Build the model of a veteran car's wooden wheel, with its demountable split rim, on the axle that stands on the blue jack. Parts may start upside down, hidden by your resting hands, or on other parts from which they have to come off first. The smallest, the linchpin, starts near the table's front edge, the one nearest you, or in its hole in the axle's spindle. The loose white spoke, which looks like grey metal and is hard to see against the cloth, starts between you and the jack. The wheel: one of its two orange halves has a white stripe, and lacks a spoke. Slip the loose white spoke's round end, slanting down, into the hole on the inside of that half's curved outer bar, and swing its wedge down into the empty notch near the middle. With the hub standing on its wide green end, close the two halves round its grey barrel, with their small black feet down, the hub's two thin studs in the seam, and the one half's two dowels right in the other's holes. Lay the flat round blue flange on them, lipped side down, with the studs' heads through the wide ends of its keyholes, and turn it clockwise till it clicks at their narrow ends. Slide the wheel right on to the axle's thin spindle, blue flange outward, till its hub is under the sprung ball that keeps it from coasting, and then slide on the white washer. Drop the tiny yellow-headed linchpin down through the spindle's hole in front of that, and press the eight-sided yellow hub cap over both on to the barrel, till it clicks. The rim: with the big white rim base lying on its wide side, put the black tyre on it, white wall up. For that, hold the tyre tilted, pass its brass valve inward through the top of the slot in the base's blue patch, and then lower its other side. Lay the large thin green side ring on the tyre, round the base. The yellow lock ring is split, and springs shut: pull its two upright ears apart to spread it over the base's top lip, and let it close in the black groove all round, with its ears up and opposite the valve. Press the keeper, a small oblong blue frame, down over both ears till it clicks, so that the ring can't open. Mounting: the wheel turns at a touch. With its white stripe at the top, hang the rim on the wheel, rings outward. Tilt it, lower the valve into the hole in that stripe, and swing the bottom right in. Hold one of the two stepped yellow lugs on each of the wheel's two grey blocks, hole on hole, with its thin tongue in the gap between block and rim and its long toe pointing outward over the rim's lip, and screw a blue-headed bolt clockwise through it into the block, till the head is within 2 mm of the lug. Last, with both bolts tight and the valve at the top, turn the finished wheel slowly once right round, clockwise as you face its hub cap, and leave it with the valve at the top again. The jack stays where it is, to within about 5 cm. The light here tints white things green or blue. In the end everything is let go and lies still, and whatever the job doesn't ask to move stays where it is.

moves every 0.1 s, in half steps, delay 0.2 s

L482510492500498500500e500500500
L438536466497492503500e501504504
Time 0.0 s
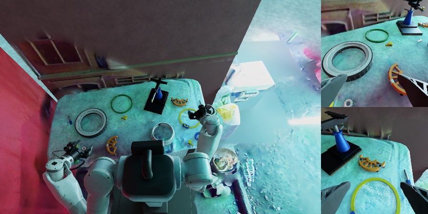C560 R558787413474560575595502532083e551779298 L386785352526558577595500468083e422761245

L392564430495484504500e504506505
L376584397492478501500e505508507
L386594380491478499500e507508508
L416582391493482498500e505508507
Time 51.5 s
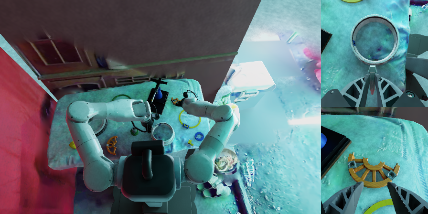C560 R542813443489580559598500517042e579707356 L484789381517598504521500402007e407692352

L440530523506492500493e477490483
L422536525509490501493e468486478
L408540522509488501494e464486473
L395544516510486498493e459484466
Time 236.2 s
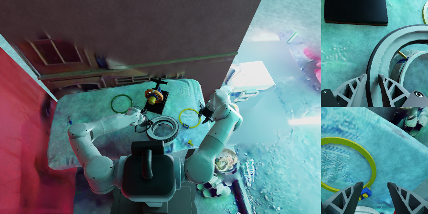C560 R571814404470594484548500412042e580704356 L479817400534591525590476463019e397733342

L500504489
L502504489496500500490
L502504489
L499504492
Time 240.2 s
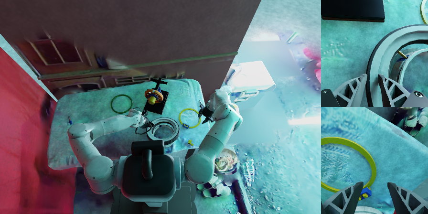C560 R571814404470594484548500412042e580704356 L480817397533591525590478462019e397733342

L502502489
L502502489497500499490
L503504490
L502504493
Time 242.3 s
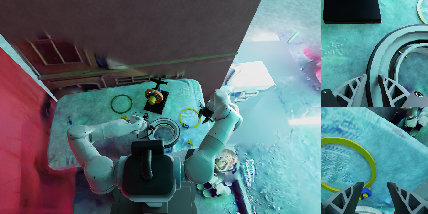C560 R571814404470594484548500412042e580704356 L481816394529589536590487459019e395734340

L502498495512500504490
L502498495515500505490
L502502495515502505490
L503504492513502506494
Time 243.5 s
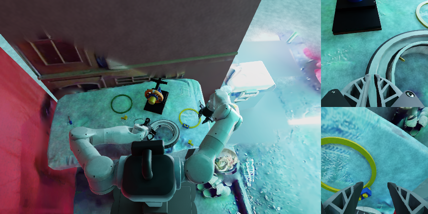C560 R571814404470594484548500412042e580704356 L481816393523582553591501458008e396737339

hold
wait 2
L498490494
L495480487
L490464478
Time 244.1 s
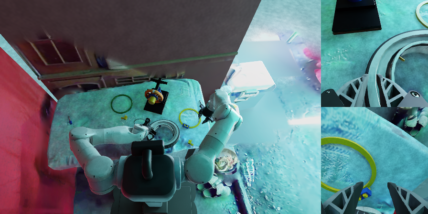C560 R571814404470594484548500412042e580704356 L481816393523582553591501458014e396737339

L488452473
L492458478500502500516
L496468484500502500516
L493474488500500500524
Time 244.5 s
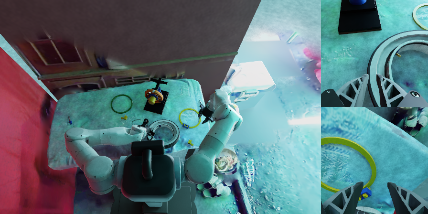C560 R571814404470594484548500412042e580704356 L479809388523582552591501458017e392734337

L494474485500500500516
L497484493502500499508
L500492500
hold
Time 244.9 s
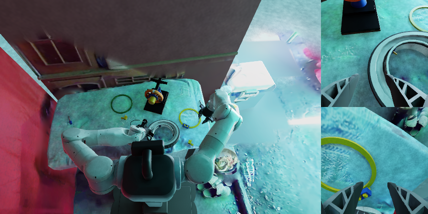C560 R571814404470594484548500412042e580704356 L478804385523582552591501458043e390732336

hold
hold
L500510506498500494492
L502520510496500491492
L497526514496500491495
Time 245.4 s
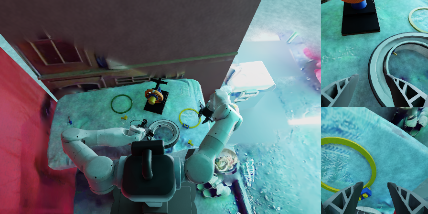C560 R571814404470594484548500412042e580704356 L478804385523582553591501458044e390732335

L497528514496500491500
L494528513496498491500
L495524510496500491500
L497520508497500493500
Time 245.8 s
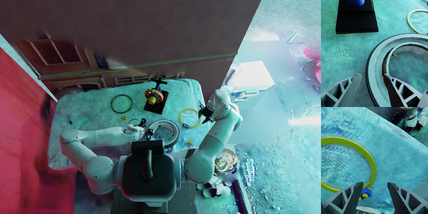C560 R571814404470594484548500412042e580704356 L479808388531581550590492457037e388733333

L497518510
L501518508499500496500
L505516507
L502516506
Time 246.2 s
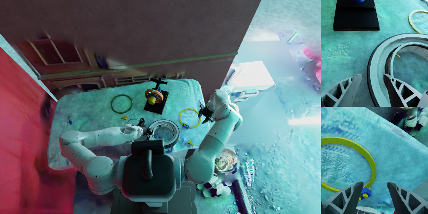C560 R571814404470594484548500412042e580704356 L478812390535580549590487458037e388734332

L505514507499500498500
L504512505
L504510505499500498500
L505510502
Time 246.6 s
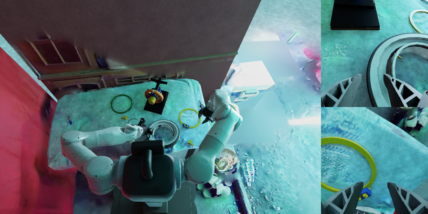C560 R571814404470594484548500412042e580704356 L479815391536579549589485458037e389735333

L503510503
L503510503499500498500
L503508503
L501506502
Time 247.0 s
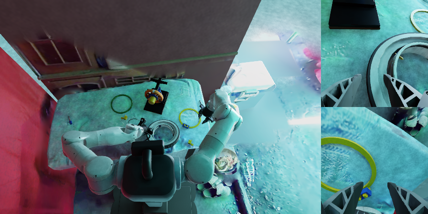C560 R571814404470594484548500412042e580704356 L479816392537579549589484458037e389735333

L504504500
L505506502
L505508502
L503508503
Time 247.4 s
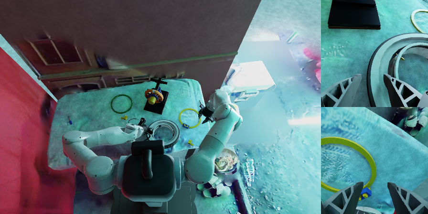C560 R571814404470594484548500412042e580704356 L480818393537579549589484458037e390736333

L505508502
L505508502
L504508500e502510495
L503506501
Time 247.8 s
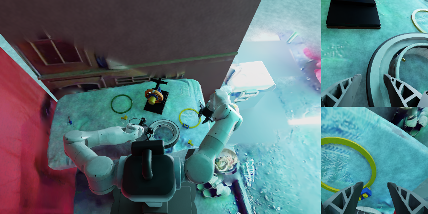C560 R571814404470594484548500412042e580704356 L480819393537579549589484458037e391737334

L503504501
hold
L502500499499502498472
L504500499499502498472
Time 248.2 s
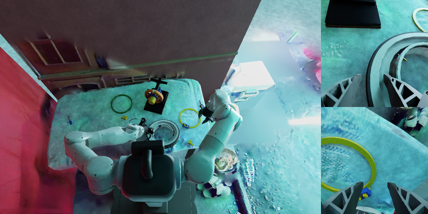C560 R571814404470594484548500412042e580704356 L480820394537579549589483458037e391738334

L498500501500500500485
L500500500500500500489
L500500500500500500488
L500500500500500500488
